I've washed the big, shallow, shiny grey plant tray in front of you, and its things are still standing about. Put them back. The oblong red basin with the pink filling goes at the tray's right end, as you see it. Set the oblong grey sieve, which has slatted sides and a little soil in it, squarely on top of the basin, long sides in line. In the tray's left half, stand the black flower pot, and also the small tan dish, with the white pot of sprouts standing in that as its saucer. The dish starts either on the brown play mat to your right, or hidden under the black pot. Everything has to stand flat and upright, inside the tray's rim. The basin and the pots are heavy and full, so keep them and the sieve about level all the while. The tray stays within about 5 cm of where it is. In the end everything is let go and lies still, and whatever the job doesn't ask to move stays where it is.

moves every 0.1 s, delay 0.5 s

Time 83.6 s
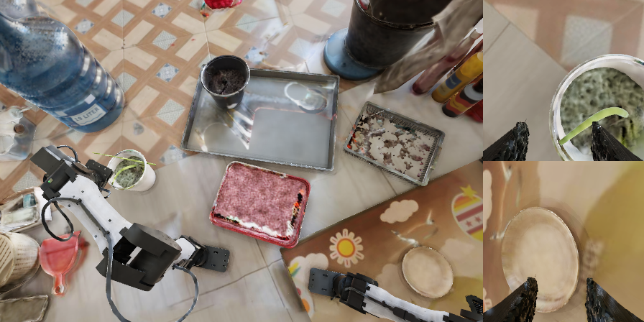C570 R633704220496578563551556434035 L374680303469592525546491588044

R502520508500499496500
R502516507500499497500
R502515507500499497500
R502515507
R500517508
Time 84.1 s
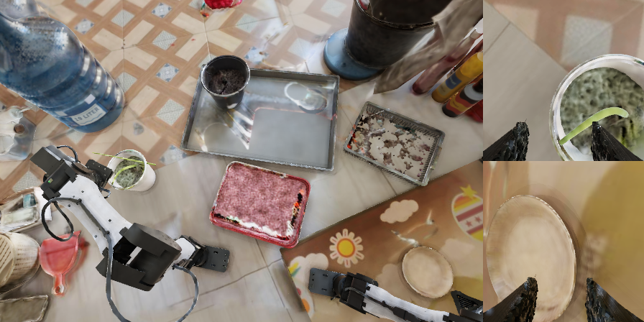C570 R631712221496578563550556434035 L374680303469592525546491588044

R500517508
R500516508
R501513507
R502510506
R502509506
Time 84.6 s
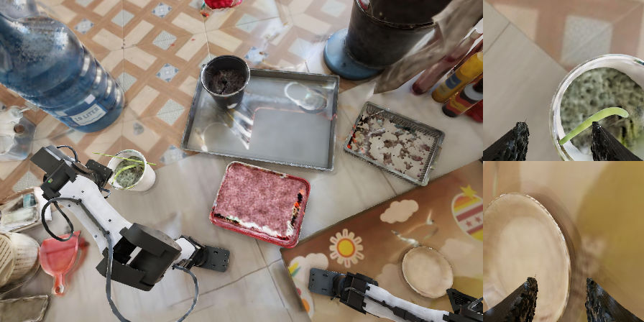C570 R630715222497578562551554433035 L374680303469592525546491588044

R501509506
R501508506
R501506505
R502503504
R502501502
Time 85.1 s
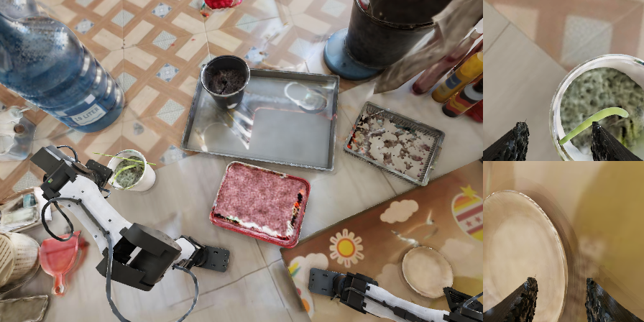C570 R630717223497579562551554433035 L374680303469592525546491588044

hold
hold
hold
hold
hold
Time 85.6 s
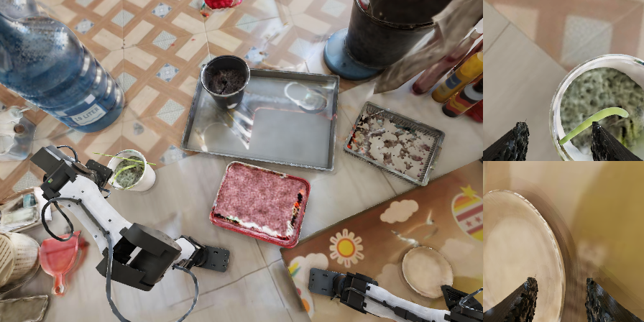C570 R630719224498579562553554434035 L374680303469592525546491588044

R498502502500500500490
R496504503500500500490
R497505503500500500495
R499503503500500499489
R501502502499500499489
R501501501499500499479
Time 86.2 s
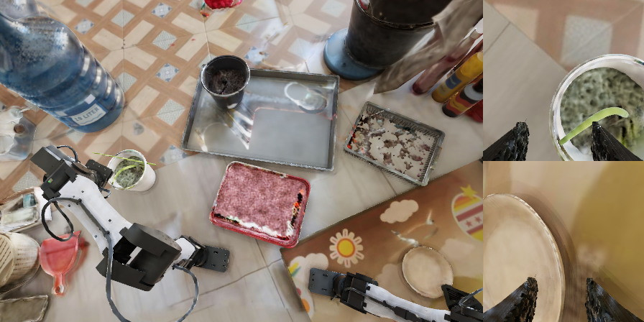C570 R630719224498578562553554434031 L374680303469592525546491588044

R502500500499500499484
R502499499499500499494
R502500498498500499494
R502501497498499499494
R502501497
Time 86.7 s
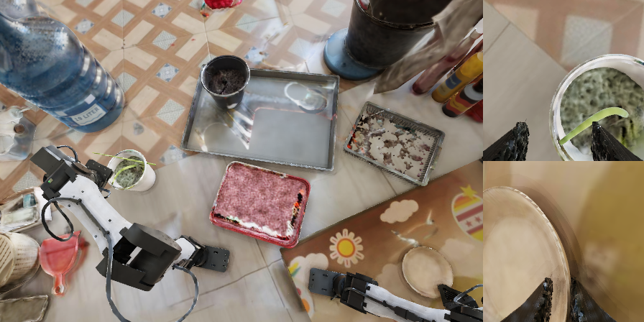C570 R629721226497578563552555435007 L374680303469592525546491588044

R502501498
R502501498
R502501498
R502501498
R501501498
R501500498
R501500498
R502492498
R501483498
R501464498
R501446497
R497435505
R490432515
R478449532502499504496
R473466541503498506496
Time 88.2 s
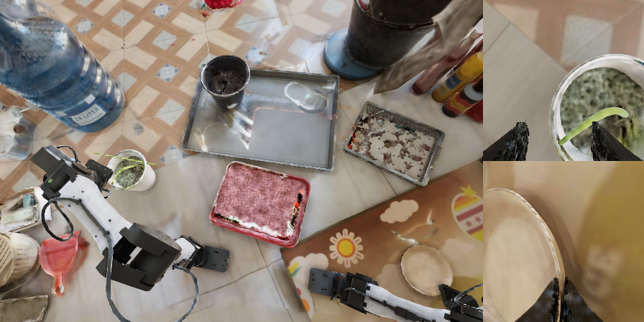C570 R629720226497577564551556435006 L374680303469592525546491588044

R472479545504498507496
R474486535504500507496
R477488534504501506496
R480488536504502504496
R480488543505501502496
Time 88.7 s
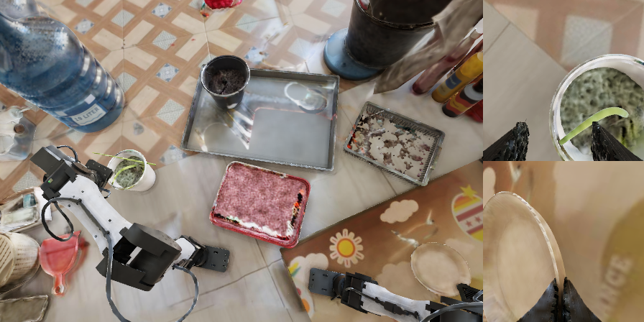C570 R630702232499580559559548435005 L374680303469592525546491588044

R486488537505502501496
R488489536505502500496
R488490537505503500496
R485490543505501500496
R488489536505502500496
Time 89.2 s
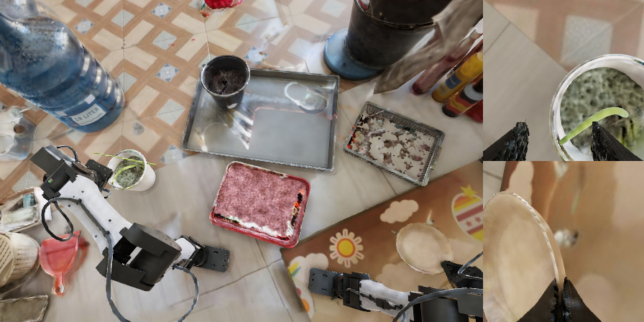C570 R620701247489580559559553439005 L374680303469592525546491588044

R488489534506503500496
R484490534505503500496
R480490539505502500496
R484488533506502500496
R484489530506503500496
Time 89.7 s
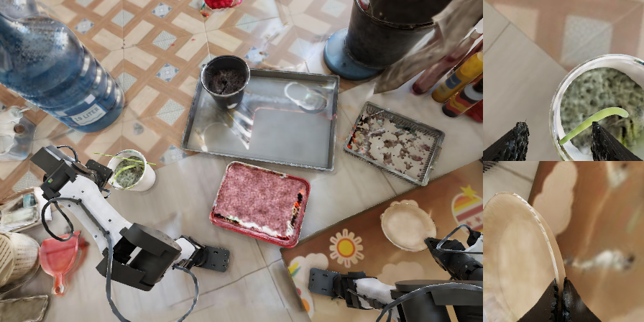C570 R614701262485580558562553442005 L374680303469592525546491588044

R481490531506503500496
R475490536505501500496
R481489530505501499496
R483490527505503499496
R481492527504503499496
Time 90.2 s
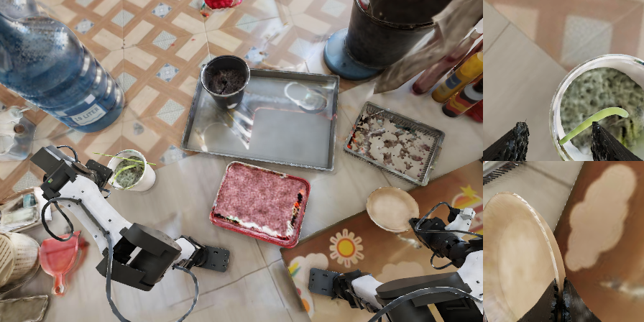C570 R606701273483580558562554443005 L374680303469592525546491588044

R475492530504502499496
R482491525504503498496
R484491524504503498496
R482492526504502498496
R475492530505500498496
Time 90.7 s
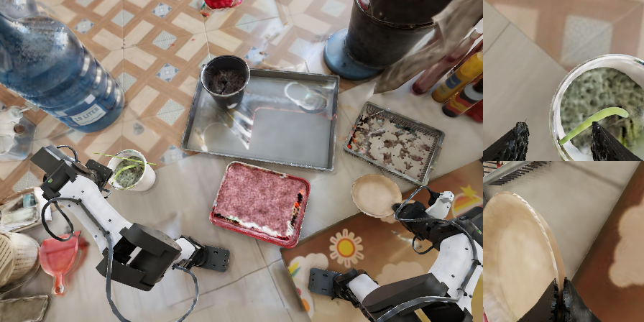C570 R595701285480579558564556447005 L374680303469592525546491588044

R482492524505501498496
R483490524505502498496
R482489526506502498496
R474490530506500498496
R481490525506501499496
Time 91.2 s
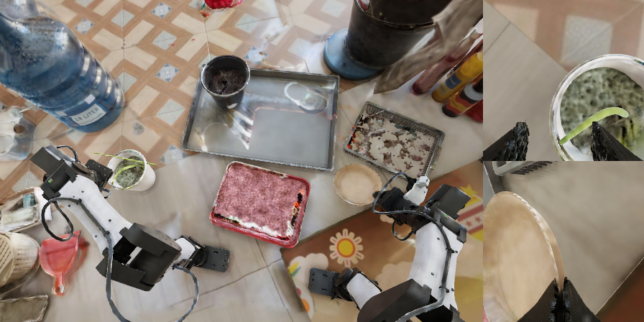C570 R581702295475579556566556450004 L374680303469592525546491588044

R482491525506502499496
R480492526506502499496
R473493530505500499496
R479494525505501499496
R481494526505502499496
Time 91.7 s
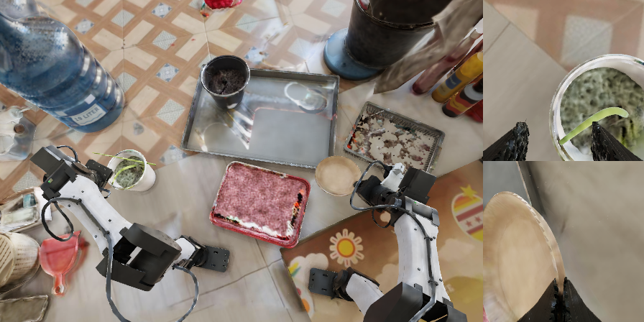C570 R569702303472579555569556454004 L374680303469592525546491588044

R479490530506502499496
R472490534507500500496
R480486532507501500496
R481481536509502500496
R477479539510502499496
